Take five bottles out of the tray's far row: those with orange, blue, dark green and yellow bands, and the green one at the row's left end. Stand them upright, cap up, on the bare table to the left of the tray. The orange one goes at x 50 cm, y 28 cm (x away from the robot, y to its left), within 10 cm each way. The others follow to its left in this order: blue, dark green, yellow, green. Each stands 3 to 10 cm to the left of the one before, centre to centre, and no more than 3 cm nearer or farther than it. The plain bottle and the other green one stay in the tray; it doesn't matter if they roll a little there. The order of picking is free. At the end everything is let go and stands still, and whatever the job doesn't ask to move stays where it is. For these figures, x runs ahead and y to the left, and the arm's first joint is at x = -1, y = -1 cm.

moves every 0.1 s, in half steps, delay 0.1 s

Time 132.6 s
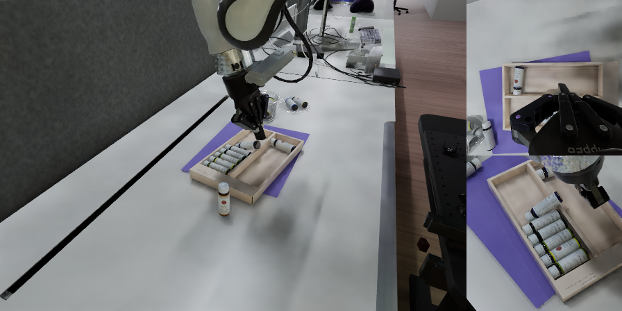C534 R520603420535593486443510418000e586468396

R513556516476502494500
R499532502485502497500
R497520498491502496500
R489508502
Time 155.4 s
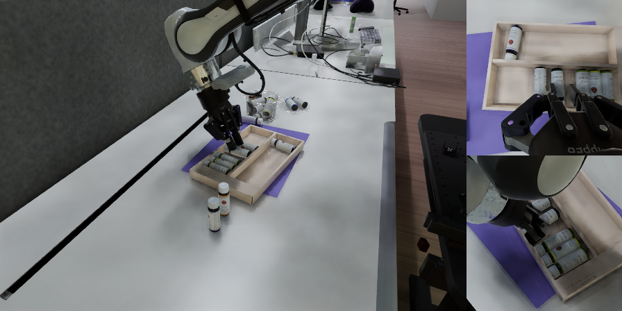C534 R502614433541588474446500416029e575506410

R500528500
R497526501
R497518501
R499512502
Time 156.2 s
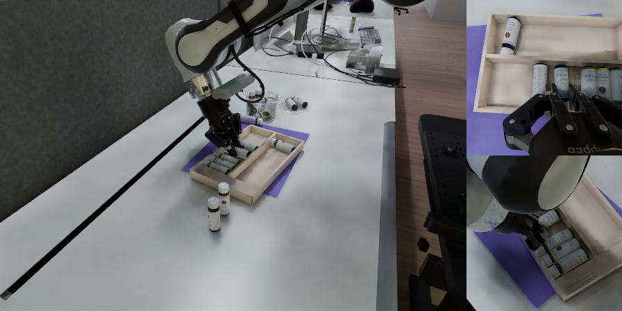C534 R502620433541588474446500416024e575509410

R500500500500500500476
R500500500500500500476
R500490500
R500480500
R503454499
R504436498
R502424475508502505490
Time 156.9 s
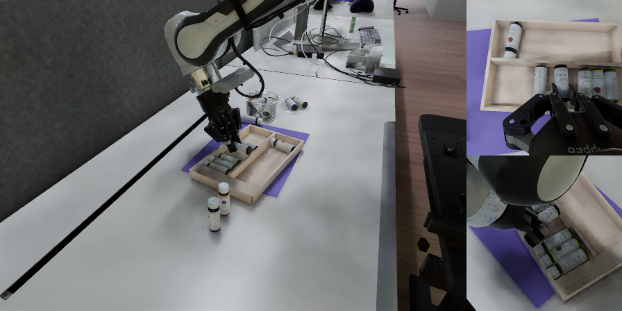C534 R502612433541588474447500415024e576501408

R497426453518502512490
R496442421531502518490
R498458408536504518490
R499476406538502522490
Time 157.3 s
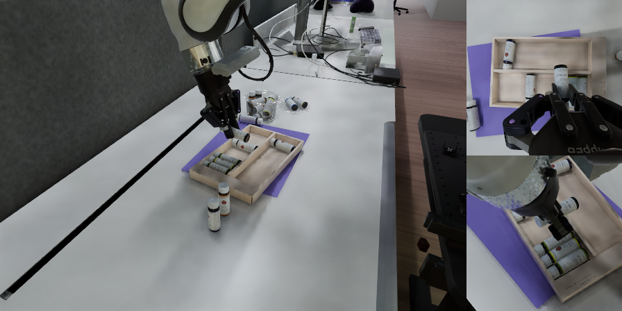C534 R499599419530595490444510417024e581479397

R498478411540500523490
R498476411542500527490
R500478409541500529490
R500482409539498532490
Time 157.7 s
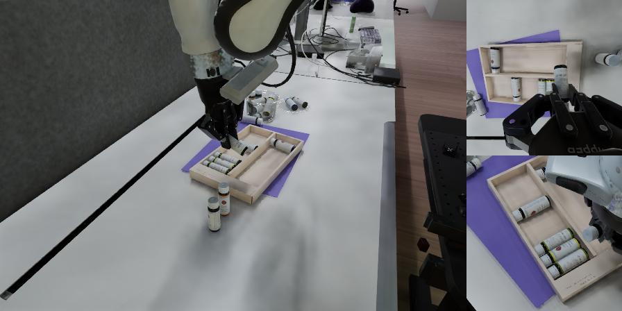C534 R497594400512598518442522422024e588463379

R498484411538496534490
R497484410535496537490
R495488409532496540490
R494490410527496544490
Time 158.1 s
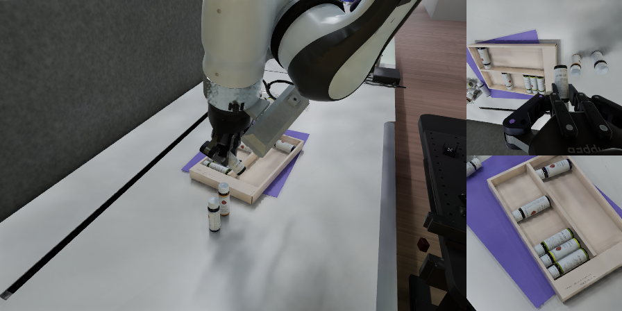C534 R496591380487590542438525426024e596458361

R493492412524496544490
R490500410523498546490
R485506409520500546490
R474528419517500547490
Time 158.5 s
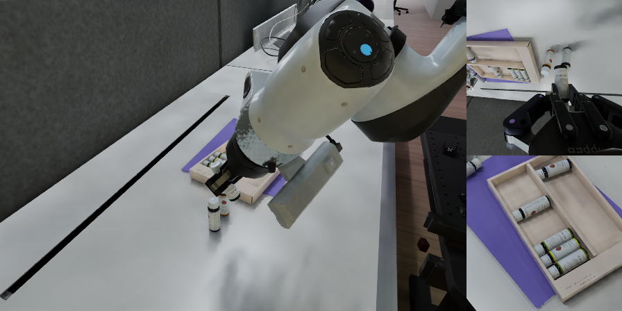C534 R494590360459573554433516428024e602463342

R466542430515502543490
R460564477513504539490
R458570509511504534490
R467560533508502524490
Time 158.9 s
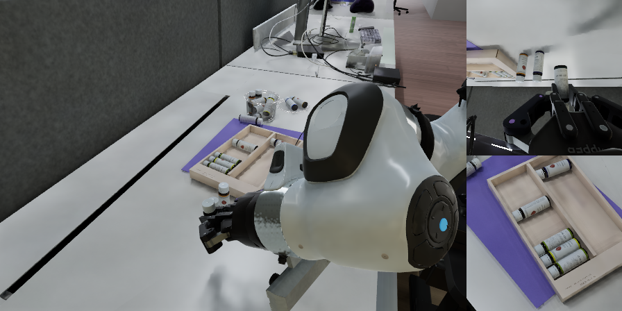C534 R488602353443553562428504430024e603479324

R474546526504500517490
R485522516502500508490
R492514512
R495506504
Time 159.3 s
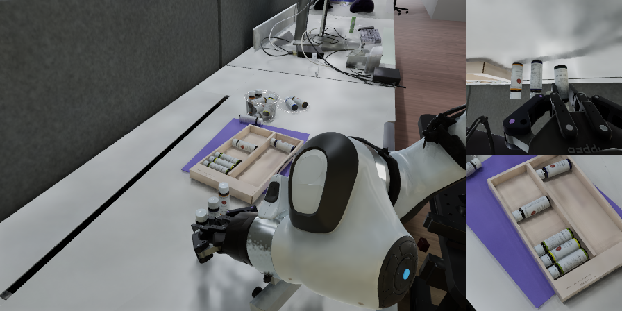C534 R484609357439548563428501430024e601491319

hold
hold
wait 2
R501510503
R502518501
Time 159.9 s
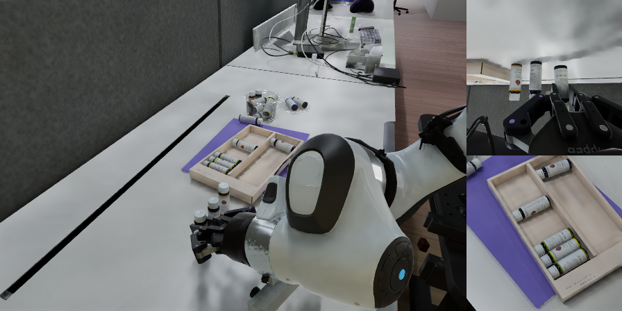C534 R484610357439548563428500430024e601492319

R500518500
R498510499
R497502501500500500514
R499502502500500500512
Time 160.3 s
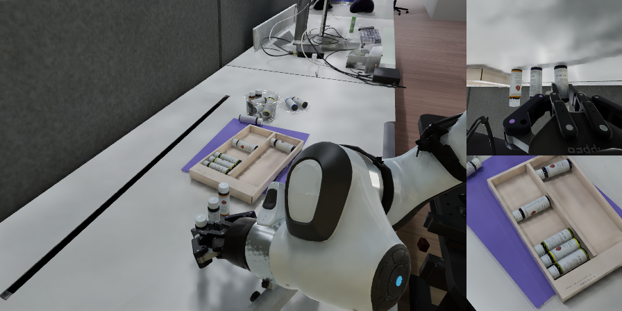C534 R484612357439548563428500430024e601494319

R500502500500500500512e507508493
R501500498500500500505e507506493
hold
hold
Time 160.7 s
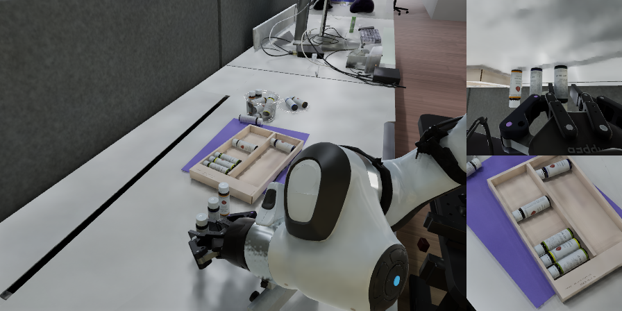C534 R484613357439548563428500430036e601495318

hold
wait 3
R502496497
R507490493
R510474488
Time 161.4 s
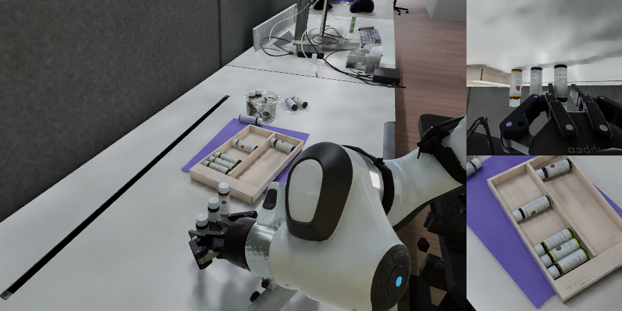C534 R484612356439548563428500430036e602493319

R514458485499500497500
R513440492495498485500
R510430499491498473500
R507432522486500462500
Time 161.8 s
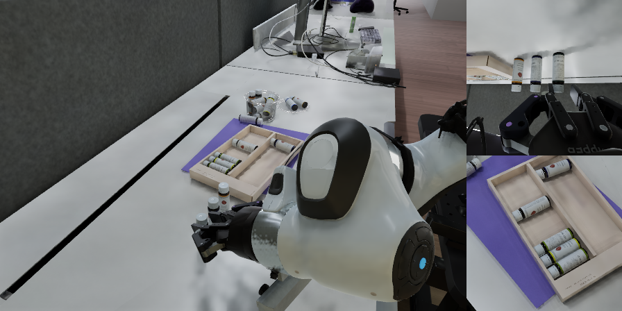C534 R487600354443555561429505429036e603482324

R508442536486500460500
R511468557485500457480
R511482564485500457480
R509498570481504456484
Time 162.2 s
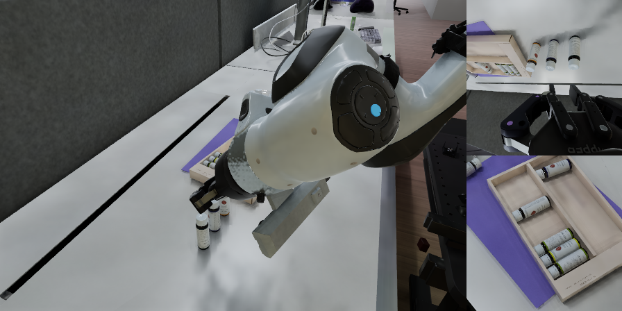C534 R488591365462575554433518428022e598465343

R506502568479504455494
R505510565476504456500
R504512564474506459500
R504516564469506463500
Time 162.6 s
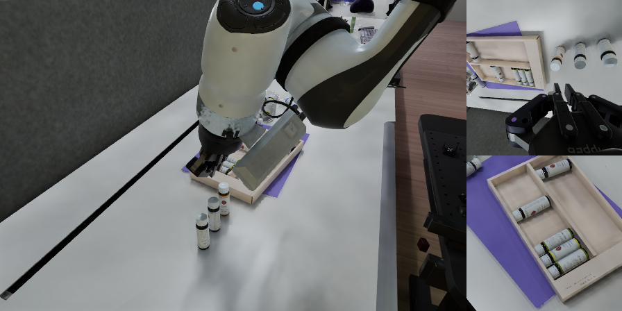C534 R490592380489590541437526427016e591463361

R501518565466506464500
R501520565462504466500
R499520564460504469500
R500522562460502474500
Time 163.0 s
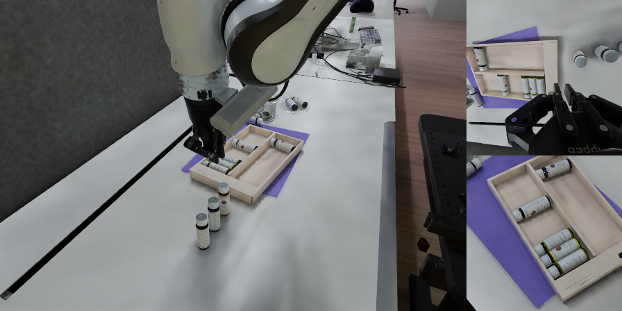C534 R491596395513598517440521423016e584468378

R500524562459502476500
R498526561460500477500
R497526563461498479500
R496530557466498483500
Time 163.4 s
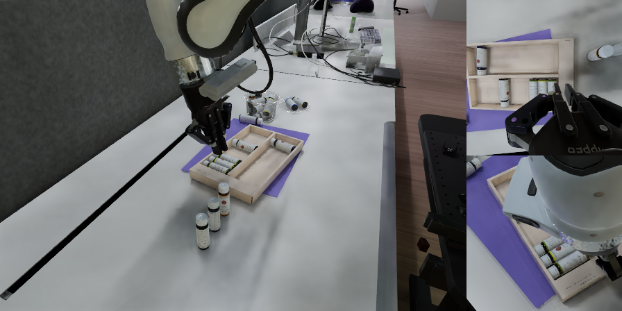C534 R493601409529595490442509419016e578482393

R498534551469498485500
R496532536479498489500
R495530526485498493500
R496520509495500497500
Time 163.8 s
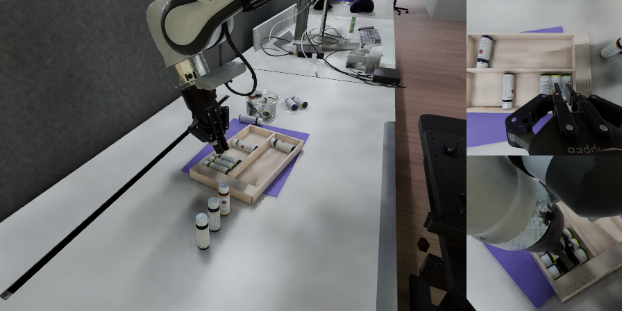C534 R493608417537590475444500417016e574499403

R498514503
R498504499
hold
hold
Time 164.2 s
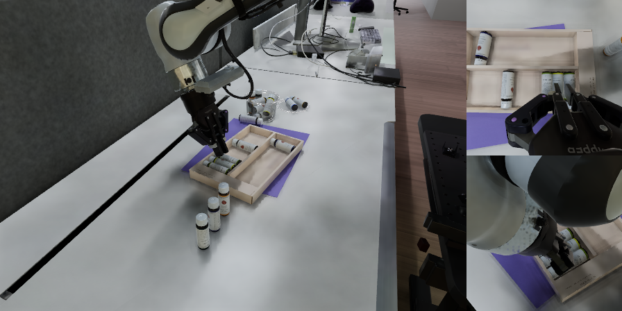C534 R493610418537589475444500417016e574503404

hold
R505514496
R512526493500498500500
R512530493
R507520497
R502510501
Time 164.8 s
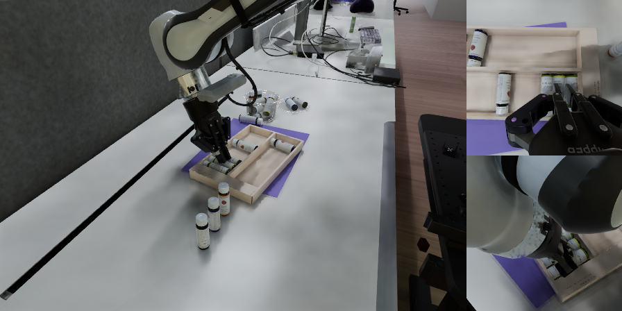C534 R494614416538589475444500417016e573503404

R502510501
R502510504
R502512504
R507512512500500500505
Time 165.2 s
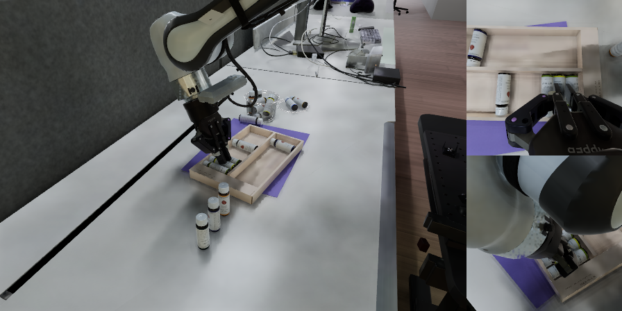C534 R495615417538589475444500417016e574503404

R511510517500500500505
R515510524500500500509
R515504524499498502505
R515502521500498500507
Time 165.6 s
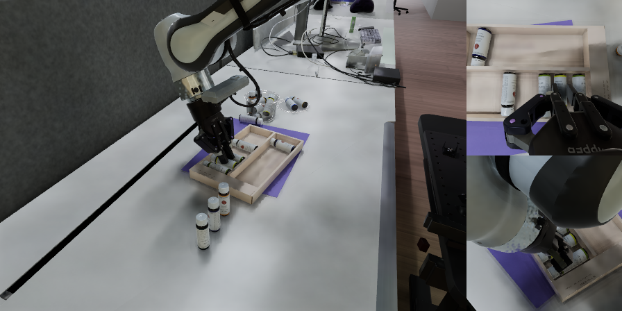C534 R497616420538589474444500417026e574503405

R513500516
R505492508
R503486499
R483484496
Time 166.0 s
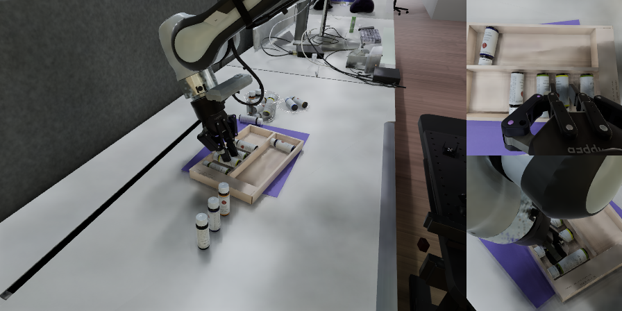C534 R498615422538589475444500417029e574503406

R467490495
R472500499
R492504502
R502498504e502490501
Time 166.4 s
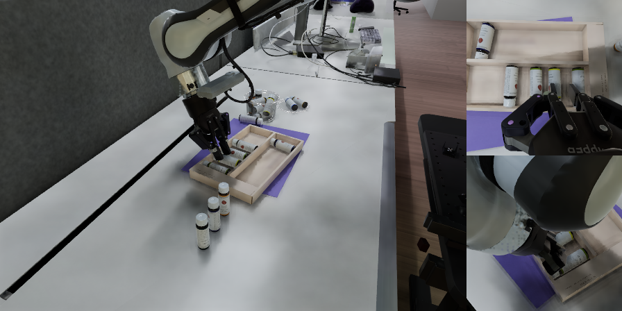C534 R494614421538589475445500417029e573508406

R503496502
hold
hold
hold
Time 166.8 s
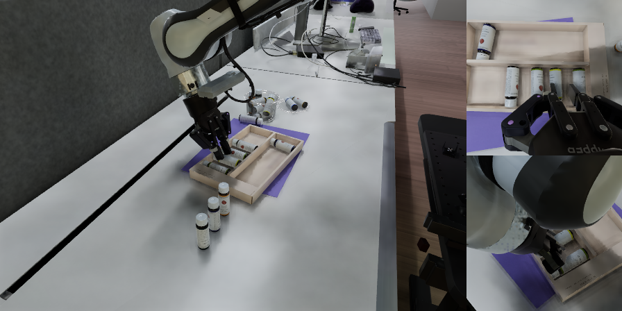C534 R494614422538589475444500417029e574507406

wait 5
R503500507
R507500512500498500500
R505510508
R501520503
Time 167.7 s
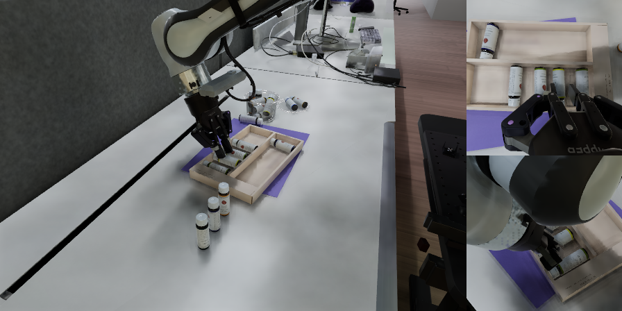C534 R495614423538589475445500416029e574508406

R497528498
R496528499
R497518501
R498514499
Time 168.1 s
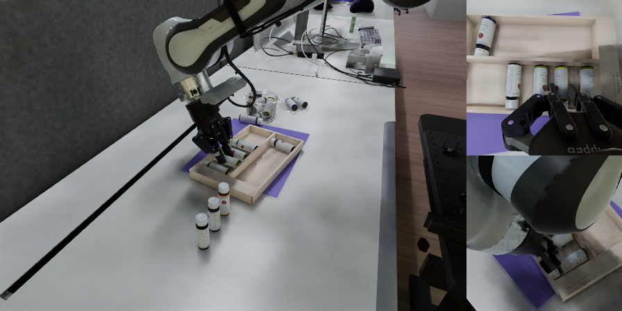C534 R495619423538589475445500416029e574511406

R498506499502498501471
R498502499502498501471
R498500499500500500474
R500500500500502500477
